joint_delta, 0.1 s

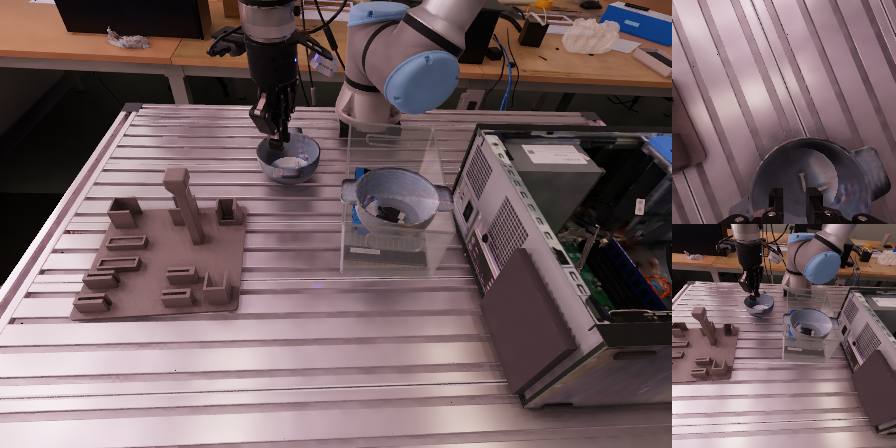R joints 19 -118 147 -119 -92 -139, 198 -185 92, -1 1 -100, -92 38 1, 22. Camera 760 -126 466, -68 6 -73, 4 100 5

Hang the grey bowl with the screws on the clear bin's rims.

R529574459483497690499
